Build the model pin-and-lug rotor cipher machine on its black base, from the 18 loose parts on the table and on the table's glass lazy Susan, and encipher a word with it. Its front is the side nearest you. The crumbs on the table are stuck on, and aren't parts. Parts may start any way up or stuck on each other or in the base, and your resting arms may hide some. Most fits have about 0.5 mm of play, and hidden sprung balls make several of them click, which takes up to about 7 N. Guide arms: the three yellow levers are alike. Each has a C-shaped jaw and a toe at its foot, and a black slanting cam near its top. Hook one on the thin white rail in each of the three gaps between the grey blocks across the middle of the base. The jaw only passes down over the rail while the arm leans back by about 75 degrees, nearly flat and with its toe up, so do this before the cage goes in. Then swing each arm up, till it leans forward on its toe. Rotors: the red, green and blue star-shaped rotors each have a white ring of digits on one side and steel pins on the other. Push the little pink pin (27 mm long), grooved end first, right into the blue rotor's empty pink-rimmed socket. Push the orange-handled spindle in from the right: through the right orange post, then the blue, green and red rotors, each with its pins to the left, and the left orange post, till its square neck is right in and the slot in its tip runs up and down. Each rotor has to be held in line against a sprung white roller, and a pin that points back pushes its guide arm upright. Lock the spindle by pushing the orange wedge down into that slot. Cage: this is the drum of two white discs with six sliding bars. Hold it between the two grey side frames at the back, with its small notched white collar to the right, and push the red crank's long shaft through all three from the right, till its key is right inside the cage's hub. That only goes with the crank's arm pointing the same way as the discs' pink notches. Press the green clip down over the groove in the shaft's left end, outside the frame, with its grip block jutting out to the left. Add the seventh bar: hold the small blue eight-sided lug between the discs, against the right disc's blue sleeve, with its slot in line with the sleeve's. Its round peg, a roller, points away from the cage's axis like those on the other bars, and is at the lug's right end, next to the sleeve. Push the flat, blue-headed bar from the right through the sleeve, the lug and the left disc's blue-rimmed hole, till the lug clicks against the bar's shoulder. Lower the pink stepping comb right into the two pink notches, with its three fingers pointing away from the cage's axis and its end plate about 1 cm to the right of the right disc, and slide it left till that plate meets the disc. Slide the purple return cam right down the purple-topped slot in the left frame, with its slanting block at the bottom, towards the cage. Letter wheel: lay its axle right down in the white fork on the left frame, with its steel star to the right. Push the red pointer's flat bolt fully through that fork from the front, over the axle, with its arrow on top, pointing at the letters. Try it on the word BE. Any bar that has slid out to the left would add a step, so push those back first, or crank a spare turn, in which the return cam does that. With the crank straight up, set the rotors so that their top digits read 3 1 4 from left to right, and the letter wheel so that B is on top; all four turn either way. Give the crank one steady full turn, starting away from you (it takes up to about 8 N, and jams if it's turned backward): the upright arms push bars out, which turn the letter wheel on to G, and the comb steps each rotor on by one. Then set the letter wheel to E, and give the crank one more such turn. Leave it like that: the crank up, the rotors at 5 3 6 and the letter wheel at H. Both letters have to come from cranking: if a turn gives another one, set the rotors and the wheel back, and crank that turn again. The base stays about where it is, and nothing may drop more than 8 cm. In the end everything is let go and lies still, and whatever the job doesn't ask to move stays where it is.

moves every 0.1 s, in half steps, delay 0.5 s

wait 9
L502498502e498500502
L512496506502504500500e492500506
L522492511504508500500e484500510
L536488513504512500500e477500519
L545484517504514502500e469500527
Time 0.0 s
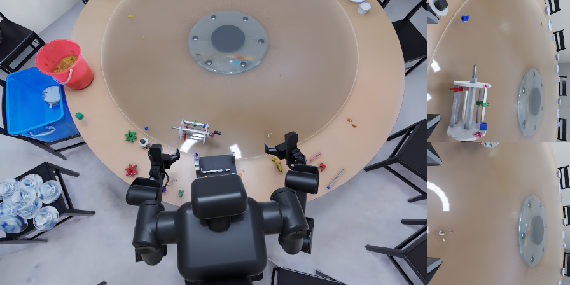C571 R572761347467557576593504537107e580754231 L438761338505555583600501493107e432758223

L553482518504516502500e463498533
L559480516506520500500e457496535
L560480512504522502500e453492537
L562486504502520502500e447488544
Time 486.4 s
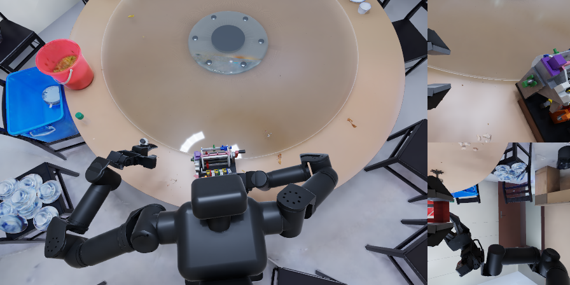C571 R479766294400500504500400501030e609724296 L424763334542582540485549414041e375707230

L487490538508484490500
L484480557516476484500
L487488538510484490500
L485492538508486490500
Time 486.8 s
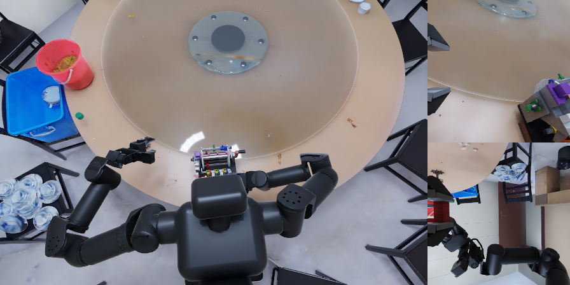C571 R479766294400500504500400501030e609724296 L422759343542574553500558419051e375707231

L478486559512480486500
L478490551510482490500
L471500547500490498500
L462508551492496502500
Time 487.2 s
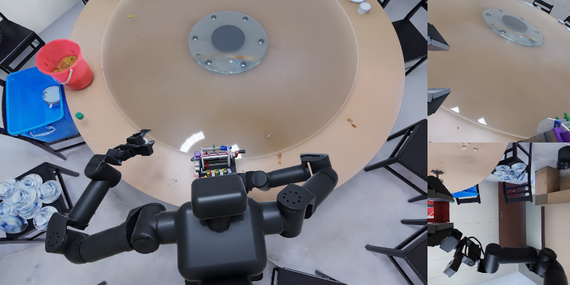C571 R479766294400500504500400501030e609724296 L419756353541564565517564425052e374707234

L458504551492498506500e495346608
L457520527485508518500e513382592
L464536507475518525500
L468534501475520523500
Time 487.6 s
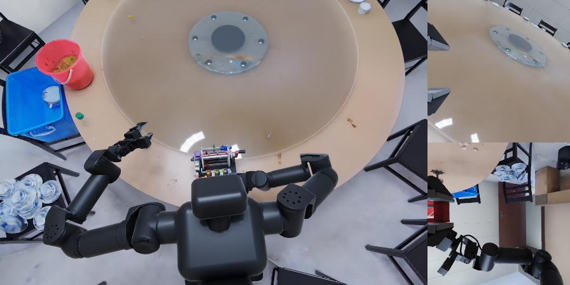C571 R479766294400500504500400501030e609724296 L415753363538557573531567432052e373701241

L474528499477520523500
L476532493477522525500
L480530493477522523500
L480532491477522523500
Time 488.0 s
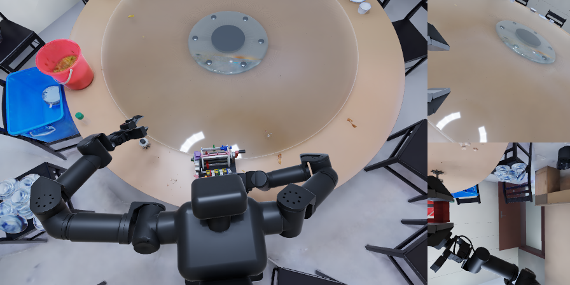C571 R479766294400500504500400501030e609724296 L408755370536566566524562426052e373679259

L480532489479522523500
L480534487479522523500
L482536485479524523500
L483540482479524525500
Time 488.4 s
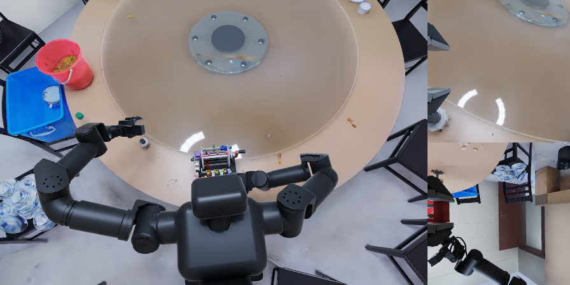C571 R479766294400500504500400501030e609724296 L403762369532582547501550413052e377671271

L481542483479522525500
L483548482477522523500
L483552482479522521500
L492536488486514512500
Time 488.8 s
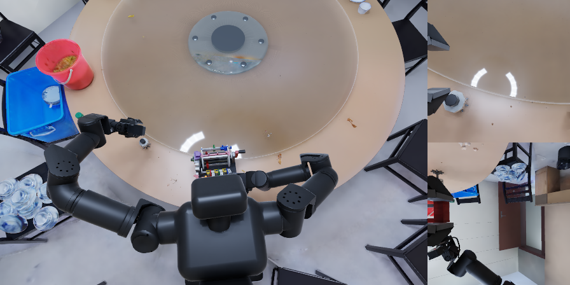C571 R479766294400500504500400501030e609724296 L399769366524593528479533408052e383669281

L496532492492506508500
L496532496494506506500
L496532494494506506500
L496526496496504504500
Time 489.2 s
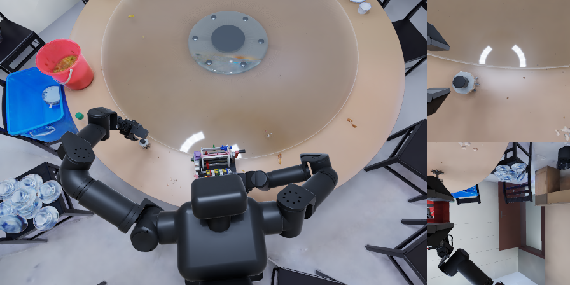C571 R479766294400500504500400501030e609724296 L396777363511599510459513410052e389670291

L498520498498504504500
L498516498
L500514498498502502500
L498514498496502502500
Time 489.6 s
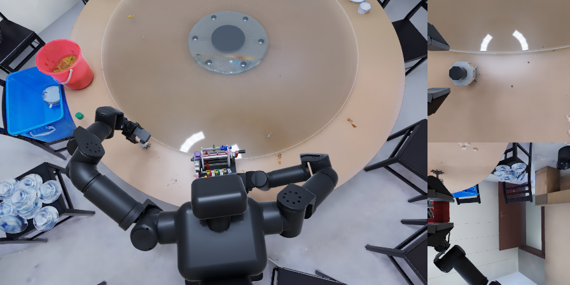C571 R479766294400500504500400501030e609724296 L394784361505600503453505412052e393673297

L500512498498504502500
L498512498498502502500
L500510498
L500506500
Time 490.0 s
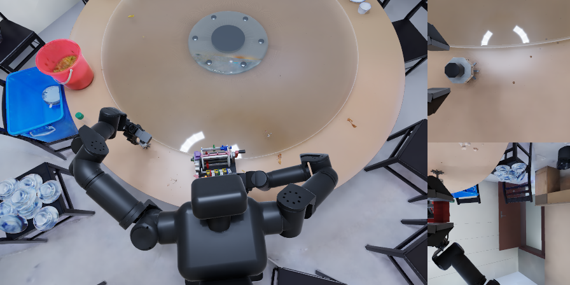C571 R479766294400500504500400501030e609724296 L394788360502600501451502413052e394675299

hold
hold
hold
hold
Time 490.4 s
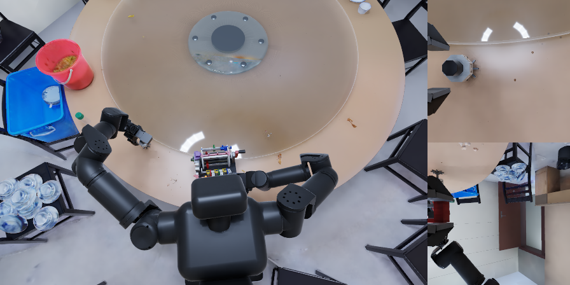C571 R479766294400500504500400501030e609724296 L393791360501600499449500414052e395677300

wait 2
L502514502
L502526504500502500500
L502528500
L500522500
L500518502
L500510502
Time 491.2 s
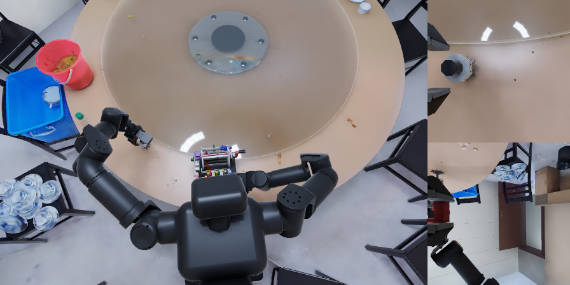C571 R479766294400500504500400501030e609724296 L393791360501600499449500414052e395678300

L500508500
L500510500
L500514500
L500514500
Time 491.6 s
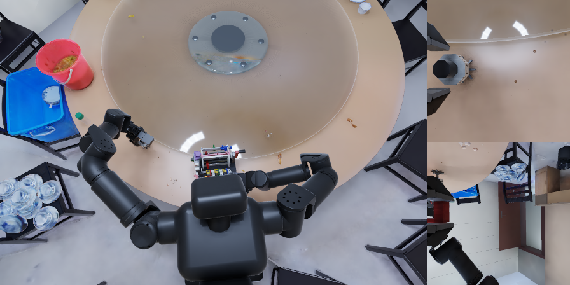C571 R479766294400500504500400501030e609724296 L394796360501600499449499414052e397682302

L500510500
L500506500
hold
hold
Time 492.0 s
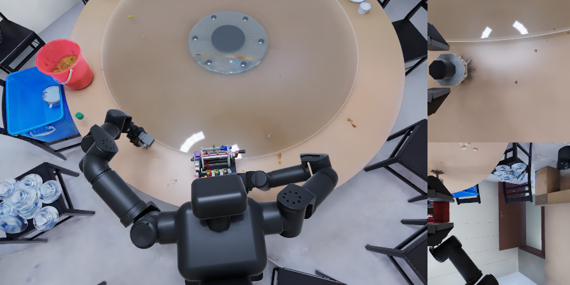C571 R479766294400500504500400501030e609724296 L394798360501600499449499414052e397683303

hold
hold
L500500500500502500460
L500500500500502500460
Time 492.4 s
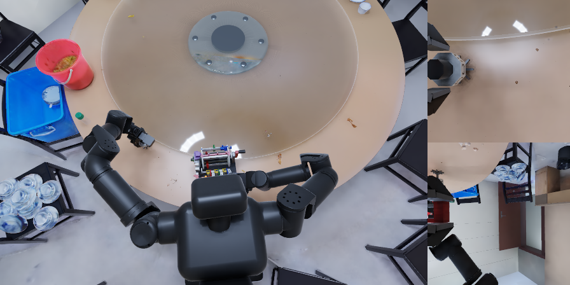C571 R479766294400500504500400501030e609724296 L394800360501600499449499414052e398685303

L500500500500500500460
L500500500500500500475
L500500500500500500474
L500500500500500500474
hold
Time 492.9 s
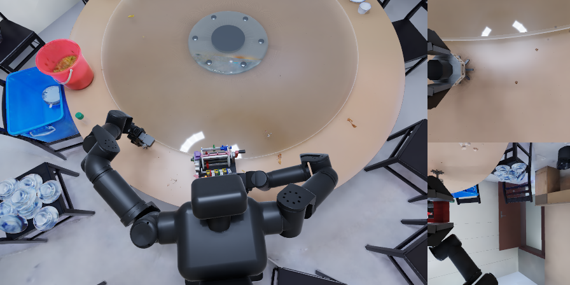C571 R479766294400500504500400501030e609724296 L394800360501600499448499414033e398685303

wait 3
L500480500
L500458500
L504432492498488492490
L509420482494476484490
L511418478493470480490
L515418478493470480490
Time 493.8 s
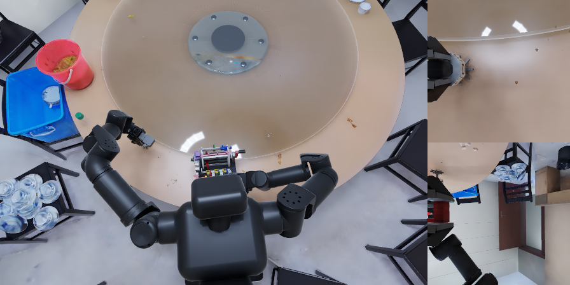C571 R479766294400500504500400501030e609724296 L394800360501600499448499414026e397684302

L517420475493470478490
L519422477493470476490
L517426475491472476490
L519428475493472476490
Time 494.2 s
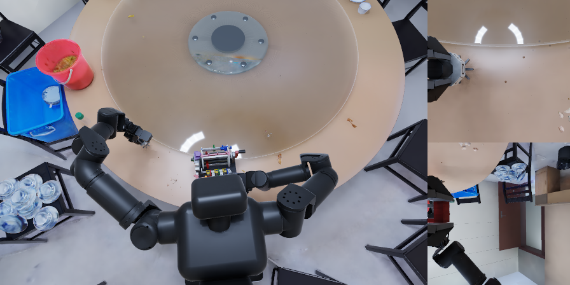C571 R479766294400500504500400501030e609724296 L396786357509599496458500409026e393676297

L521432475493472476490
L521432475491474474490
L521434475491474472490
L523438475491474472490
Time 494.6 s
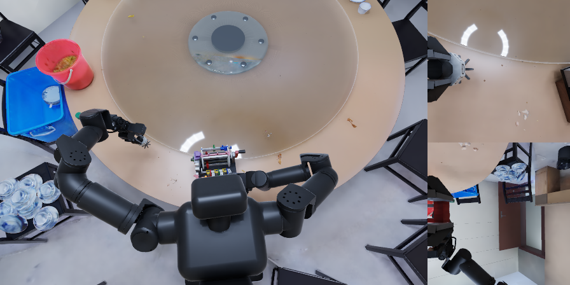C571 R479766294400500504500400501030e609724296 L400771352527596493480499402026e386669287

L525440475491476472490
L525440475491476472490
L525444475489476472490
L527446475489478472490
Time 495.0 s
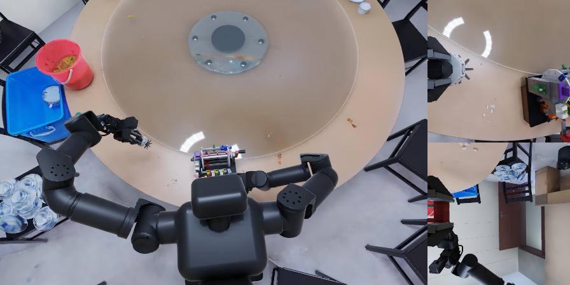C571 R479766294400500504500400501030e609724296 L405757347545589494499494400026e381666275

L529448475489480470490
L531452475489480470490
L531458475487482470490
L533460475487482468490
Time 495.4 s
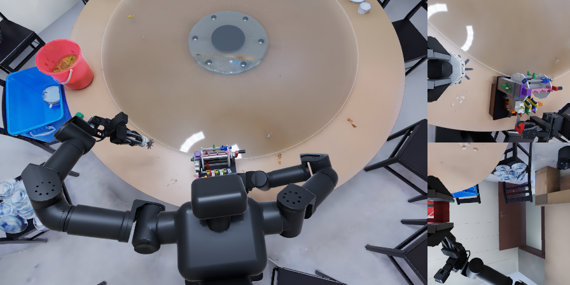C571 R479766294400500504500400501030e609724296 L410745341563577498516484403026e376666264

L535466473485484468490
L535472473483484470490
L537480473481486471490
L537486473479488471490
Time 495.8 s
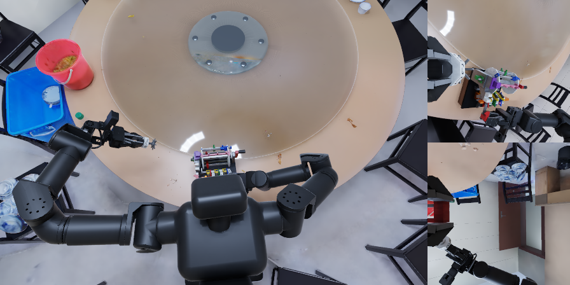C571 R479766294400500504500400501030e609724296 L416735336578562502526470408026e374668255

L541494473477490473490
L543500473475490473490
L545508473473492473490
L547516473471494475490
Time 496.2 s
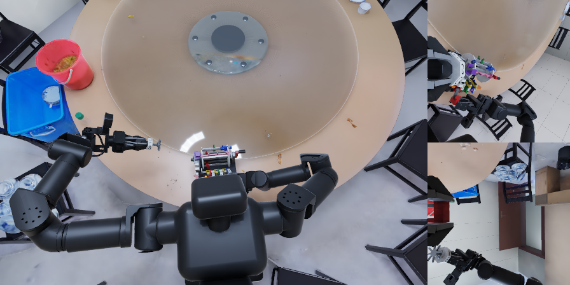C571 R479766294400500504500400501030e609724296 L424728331590543507528454416026e373668249

L549526475469496475490
L551532474467498477490
L551538476467498479490
L551540480467498481490
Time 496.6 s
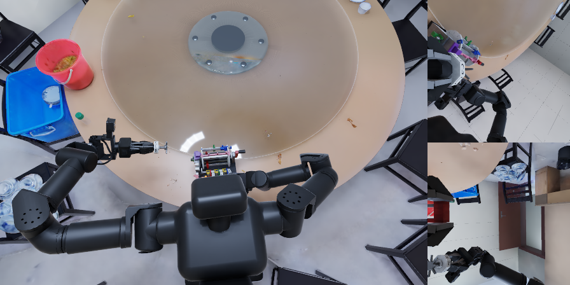C571 R479766294400500504500400501030e609724296 L433726326597525508523435428026e373669248

L534526487480498489490
L530526491482498491490
L540540489474500491490
L534536491478500491490
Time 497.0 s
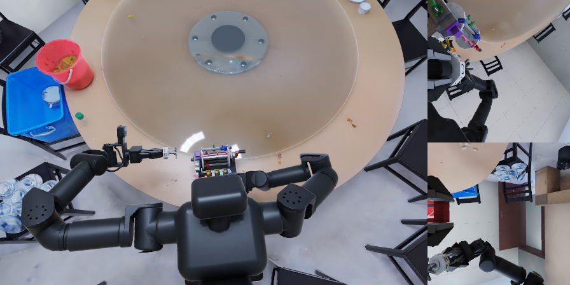C571 R479766294400500504500400501030e609724296 L443732321599510508513417446026e372677249

L530534495480498491490
L536544495476498493490
L536544491478498493490
L530538495480498495490
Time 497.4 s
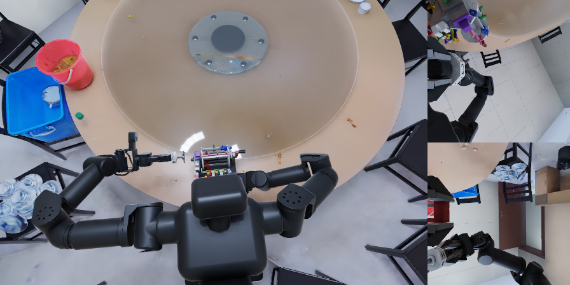C571 R479766294400500504500400501030e609724296 L451740317600504507507408463026e371691249

L526538495480498497490
L524534495484498496490
L520526495488498496490
L514518498490500496490
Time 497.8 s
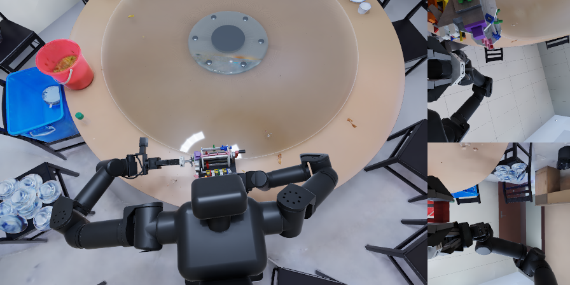C571 R479766294400500504500400501030e609724296 L458749315600501508502402479026e374708247

L512516498492500498490
L510514500
L508512498496500498490
L506512498494500498490
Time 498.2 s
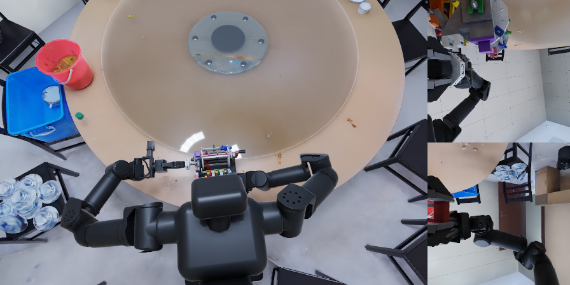C571 R479766294400500504500400501030e609724296 L463757314600500509501400492026e377717248

L506510498
L506510500496498500490
L506510500
L506506498
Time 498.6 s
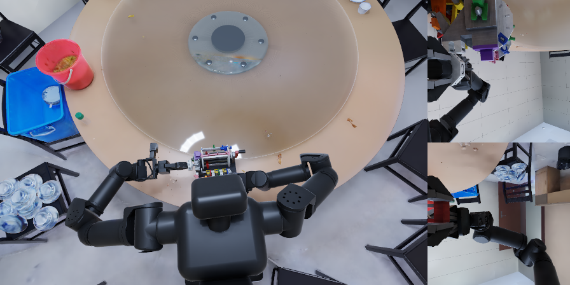C571 R479766294400500504500400501030e609724296 L465760313600500509500400496026e379720248

L504504498
hold
hold
hold
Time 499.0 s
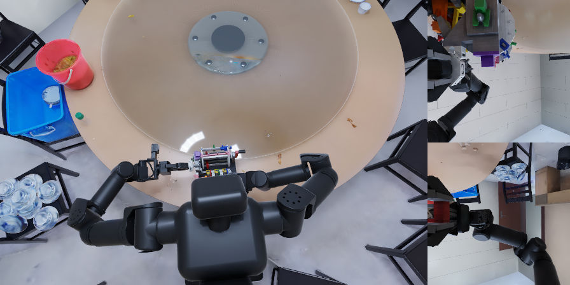C571 R479766294400500504500400501030e609724296 L466763313600500510500400499026e379722248

L500510500
L500516502
L500510502
L500506500500498498490
L500508500
L500512500
